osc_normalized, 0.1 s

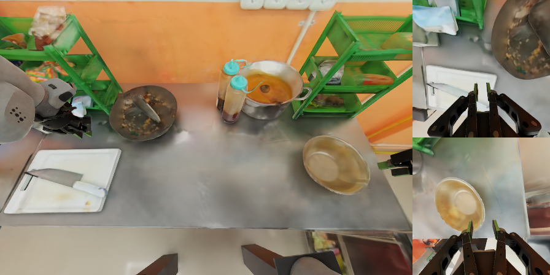R 298 -615 128, 13 29 -95, -40 -86 -31, 53. L 528 423 147, 15 8 -99, 12 -99 -7, 26. Camera 200 2 628, 48 -4 -87, -10 -100 -1

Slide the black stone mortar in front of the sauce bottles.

[0.000, 0.000, 0.000, 0.000, 0.000, 0.000, -0.21, 0.059, -0.073, 0.006, 0.004, -0.018, 0.015, 0.40]
